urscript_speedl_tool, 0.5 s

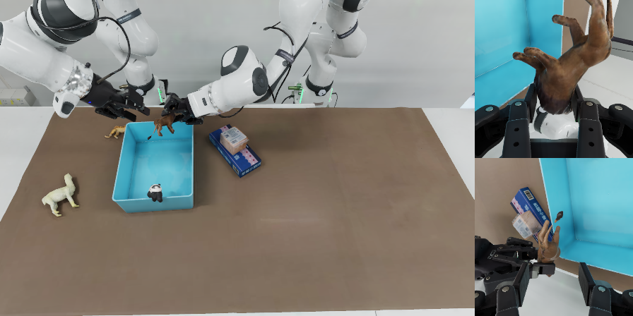R -265 590 576, 56 80 21, -83 55 10, 56. L -200 658 638, -79 58 20, -60 -79 -5, 39. Camera 873, 2 81 59, 100 -3 0

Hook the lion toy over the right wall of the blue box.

speedl(in_tool([0.001, 0.000, 0.000, 0.00, 0.00, 0.00]), a=5) # right
rq_move(94) # right
speedl(in_tool([0.000, 0.001, 0.000, 0.00, 0.00, 0.00]), a=5) # left
rq_move(255) # left
